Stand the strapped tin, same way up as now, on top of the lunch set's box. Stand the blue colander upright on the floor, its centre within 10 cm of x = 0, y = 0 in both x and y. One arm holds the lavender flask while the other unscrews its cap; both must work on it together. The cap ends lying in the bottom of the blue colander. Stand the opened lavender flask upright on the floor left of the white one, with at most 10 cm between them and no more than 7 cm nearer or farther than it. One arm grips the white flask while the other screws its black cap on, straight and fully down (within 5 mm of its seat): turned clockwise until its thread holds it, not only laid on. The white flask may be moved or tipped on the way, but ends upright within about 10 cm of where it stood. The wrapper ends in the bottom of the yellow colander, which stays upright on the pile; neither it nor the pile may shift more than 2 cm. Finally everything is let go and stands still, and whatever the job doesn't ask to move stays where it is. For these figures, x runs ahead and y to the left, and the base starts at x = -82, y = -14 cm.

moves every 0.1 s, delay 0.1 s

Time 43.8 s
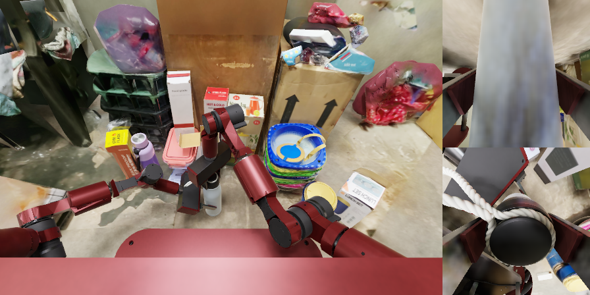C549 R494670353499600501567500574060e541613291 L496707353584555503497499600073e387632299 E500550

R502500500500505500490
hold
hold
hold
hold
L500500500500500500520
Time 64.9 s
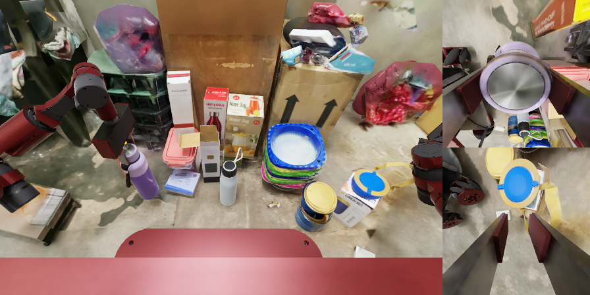C549 R662641350470594482554532578025e623596322 L424640359500600500507500600062e369601318 E500550

L500498495e503505498
Le504505499
hold
hold
hold
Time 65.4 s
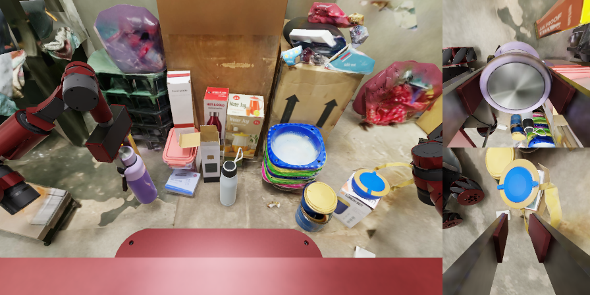C549 R662641350470594482554532578025e623596322 L424637355500600500507500600062e371603317 E500550

L507501502e507502502
L526503507500499499490e526506506
L550504511e550509511
L571503511500499499490e571509512
L583500506e583506508
L591495498500499499490e590501503
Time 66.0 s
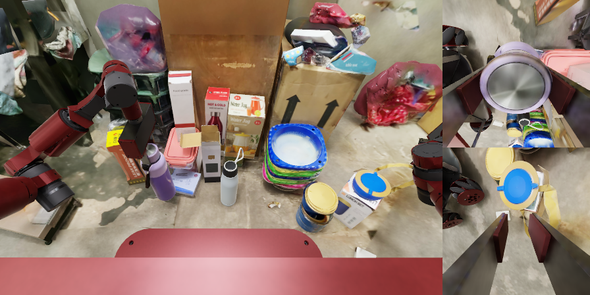C549 R662641350470594482554532578025e623596322 L447639360500600500505500600062e392605321 E500550

L590491491e589495497
L580488486500501500490e579490492
L562487485500502501490e561488491
L538490489e538491493
L515496496e515497497
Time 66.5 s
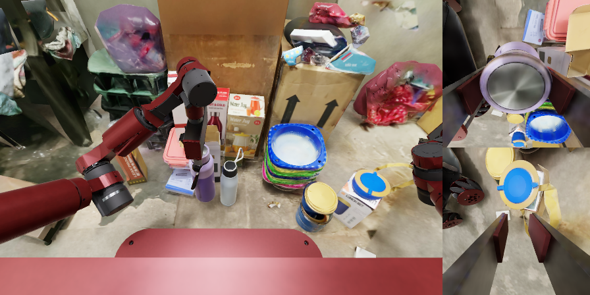C549 R662641350470594482554532578025e623596322 L487634355500600500506500600062e431603320 E500550

L503500499
hold
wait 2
L503520503e498508497
L507564507500499500490e493525488
L507597506e490538481
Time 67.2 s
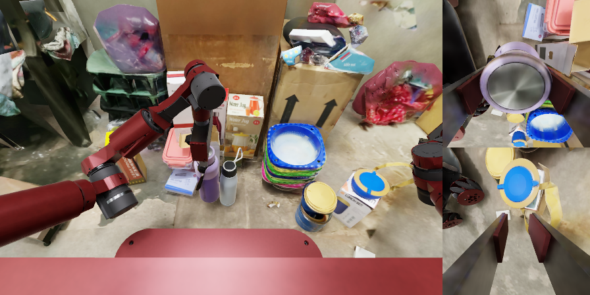C549 R662641350470594482554532578025e623596322 L490641356500600501506499600062e433604318 E500550

L502582502e492531483
L499537499e496514492
L500507499
hold
hold
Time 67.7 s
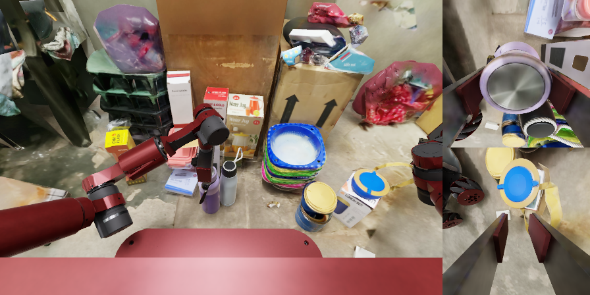C549 R662641350470594482554532578025e623596322 L490666357499600500505500600062e430614313 E500550

hold
R500500500500500500540 L500501500500501500531
R499500500500500500540 L500501500500501500531
R500501500500500500535 L500500500500500500519
R500501500500500500519
hold
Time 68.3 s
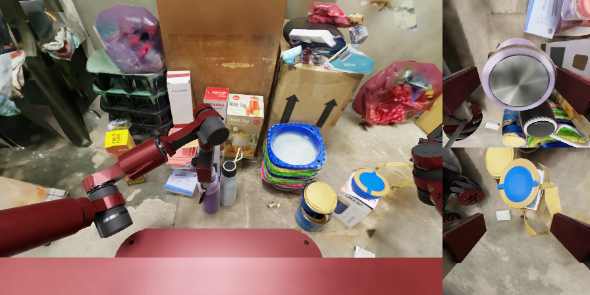C549 R662641350470594482554532578083e623596322 L490666357500600500506500600092e430614313 E500550

hold
hold
hold
R489489501503500495500 L495482498
R478479502505501491500 L491463497
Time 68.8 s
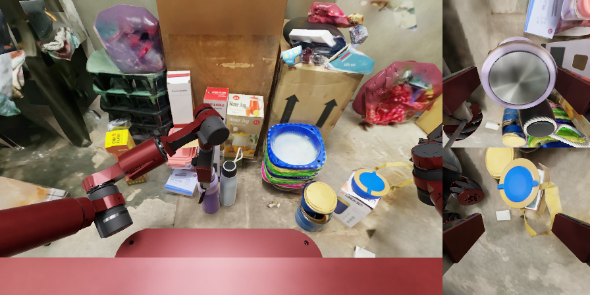C549 R661641350471594483554531578085e621597322 L490665357500600500506500600092e430615312 E500550

R474478503506501490500 L484466495500500492500e489513494
R473480503506500490500e472517497 L476474492499500485500e477528485
R474478503506501490500e477516495 L470478489498499483500
R475477502505501490500 L466477488499500484500
R474476503506500490500 L465477487499500484500
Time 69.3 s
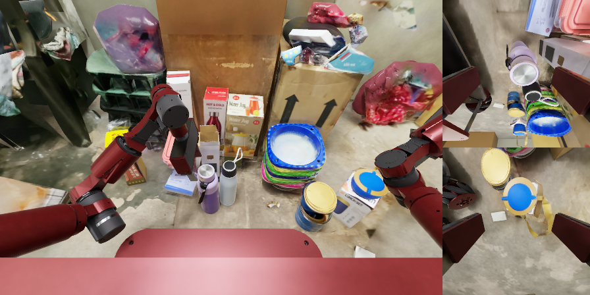C549 R648629351489599494560512579085e605603322 L479648353521598500506499600092e420621309 E500550

R474476503506500489500 L465477488499500484500e478520484
R484486502503522493500 L479488493499500491500e493512489
R496497501501543499500e490496502 L495498498
R499500501500547501500e495496502
R500500500500547500500
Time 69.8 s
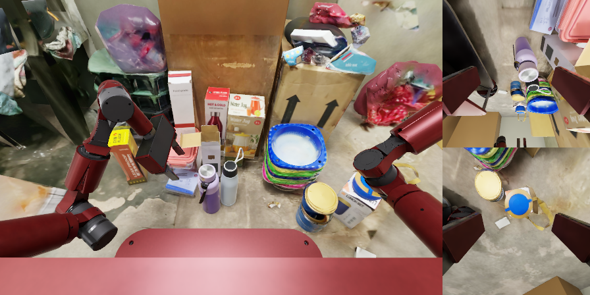C549 R640621352500600500589500547085e594602322 L468640349537593499506499600092e412628305 E500550

R500500500500546500500
R499500500500546500500
R499500500500547500500e498499500
R499500500500547500500e501501500 Le507502497
R501501500500525500500 Le507502497
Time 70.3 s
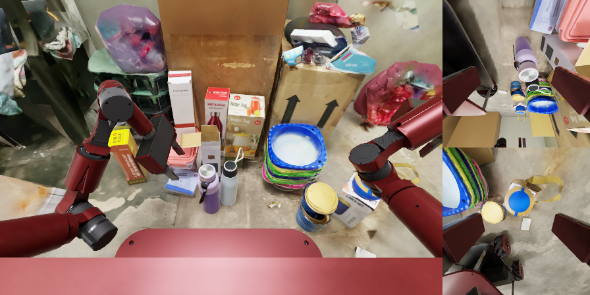C549 R640621352500600500590500457085e590599323 L468640349537593498506499600092e412628304 E500550

R500500500500504500500
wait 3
L501501500e500501499
L503504502501500498500e496503498
L505507504501499497500e491505497
L507510504501499495500e486506496
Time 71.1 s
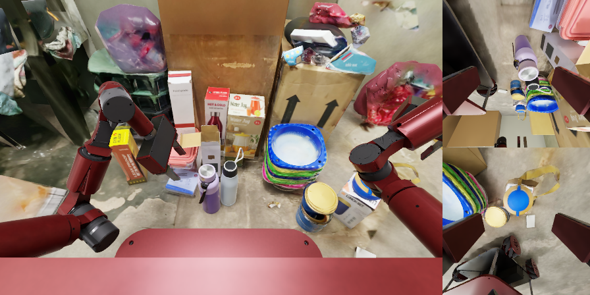C549 R640621351500600500584500445085e590599323 L469642350539592500505498600092e412629303 E500550

L510512505502500494500e482508494
L511515506502499493500e479508493
L511516505502499491500e475509492
L511517504502498490500e472509490
L512517504502498490500e470509489
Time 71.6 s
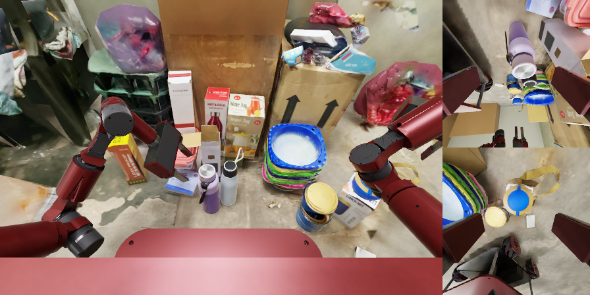C549 R640621352500600500584500446085e590599323 L475648353551586504503494600092e402633300 E500550

L511518503501498489500e469507489
L510518501501497488500e467507487
L508518500500496489500e467506485
L505517499500495489500e468504486
L503515498500495488500e466503484
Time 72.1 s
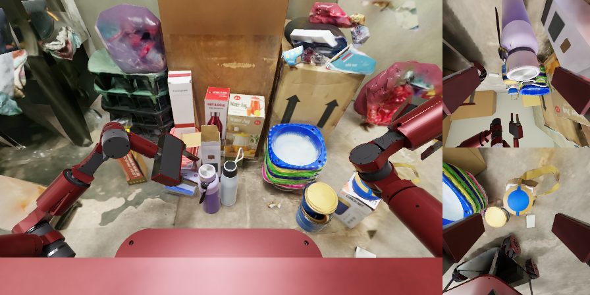C549 R640621351500600500584500445085e590599323 L481657354568573509496492600092e385636293 E500550

L501514498499495488500e468502485
L497515498499494489500e469500485
L496513499499494490500e472499486
L493513498498494491500e473498487
L492511499498493492500e476497488
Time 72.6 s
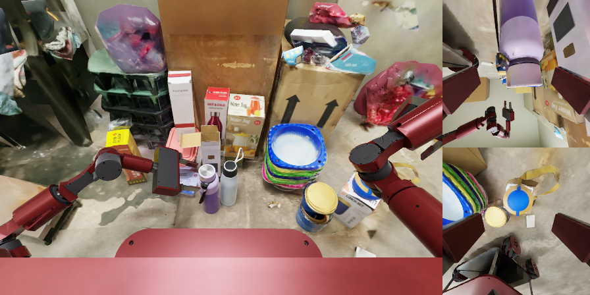C549 R640621352500600500584500445085e590599323 L480664353582555517483495598092e368636285 E500550

L491510499499494494500e479497489
L491508499499495495500e483497491
L492507499499495495500e485497492
L494505500500497497500e490498495
L497503500500498499500e495499497
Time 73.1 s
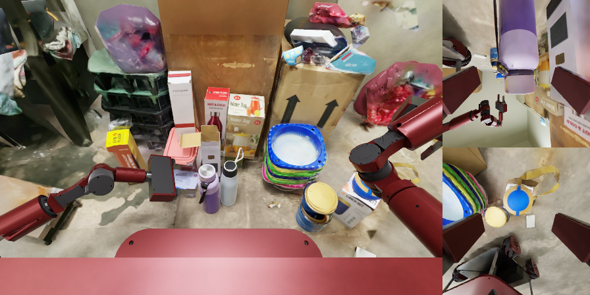C549 R640621352500600500584500446085e590599323 L477667353585548523474499597092e359635280 E500550

Le498500499
hold
hold
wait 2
L504506502e504502502
L516521507e518507505
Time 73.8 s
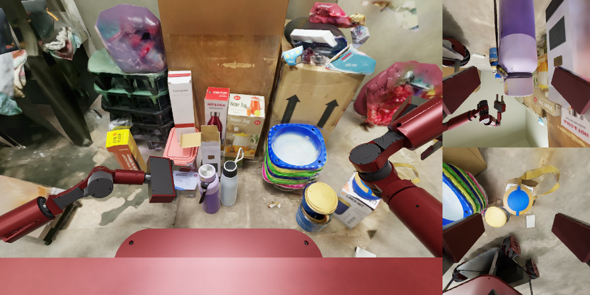C549 R640621352500600500584500446085e590599323 L476669353584548524473499596092e361635280 E500550

L529537511499500499500e533513507
L536542509e540514508
L536538507e539512507
L524524503e526507504
L510508500e510503501
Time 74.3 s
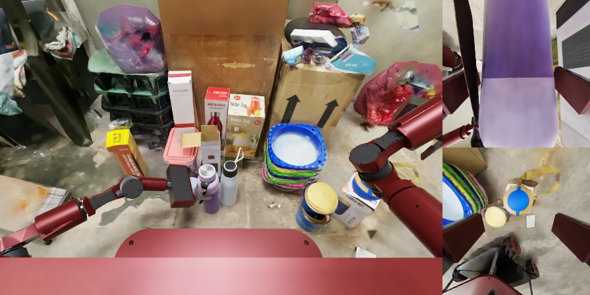C549 R640621351500600500584500445085e590599323 L491687357585547524473500596092e374640283 E500550

L502501500
hold
hold
hold
hold
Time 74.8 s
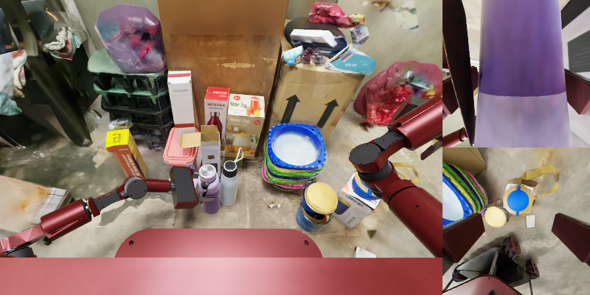C549 R640621352500600500584500446085e590599323 L492688357585547524473500596092e376640283 E500550

L500500500500500500460
L500500500501500500460
L501501500500500500460
L500501500500500501460
L500499500501500500460
